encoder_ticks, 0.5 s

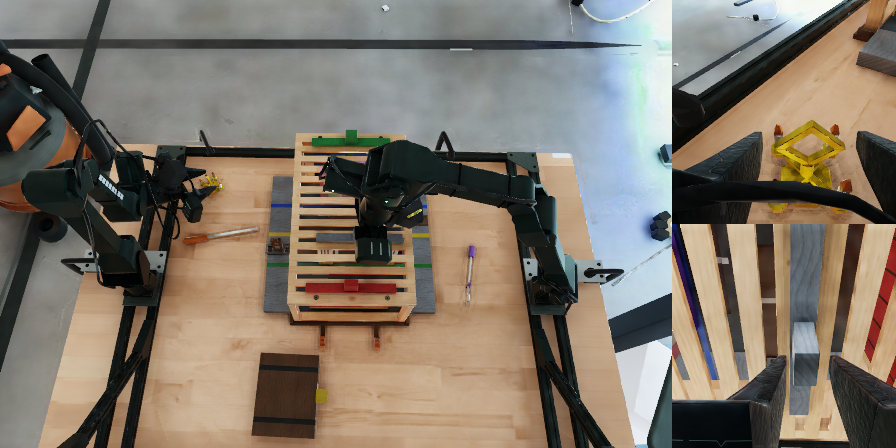R joints -8 120 128 -88 -3 171, 62 -32 226, 0 19 -98, -100 -1 0, 24. L joints 95 96 11 43 50 35, 267 345 46, 52 -73 -43, -81 -58 0, 51. Camera -297 12 1047, 41 1 -91, 2 -100 0
1953,3416,3501,1046,2019,3992,24,3131,3140,2168,2537,2614,2445,51

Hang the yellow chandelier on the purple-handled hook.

1953,3416,3501,1046,2019,3992,23,3124,3163,2168,2571,2610,2435,39
